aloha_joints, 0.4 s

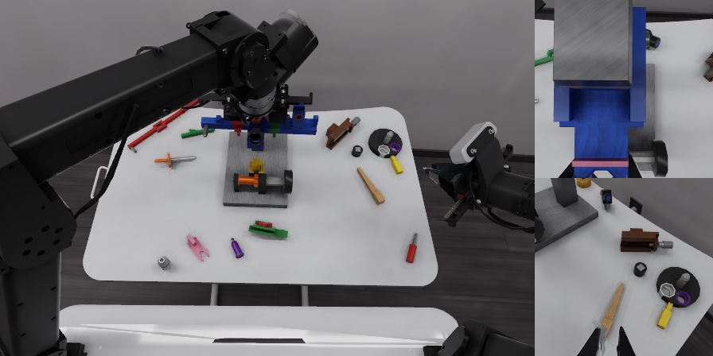R joints -26 73 37 -22 -51 -59, 305 -305 186, 63 56 -54, 70 -71 9, 9. L joints -44 118 112 -60 -21 -39, 396 7 225, 48 -1 -88, -2 -100 0, 29. Camera 0 -1 700, 48 -2 -88, 1 -100 3
[-0.760, 2.062, 1.948, -1.040, -0.366, -0.675, 0.32, -0.449, 1.273, 0.647, -0.378, -0.892, -1.030, 0.11]

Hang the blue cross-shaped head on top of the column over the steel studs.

[-0.763, 2.055, 1.951, -1.056, -0.373, -0.675, 0.50, -0.278, 1.314, 0.526, -0.143, -0.641, -0.774, 0.23]
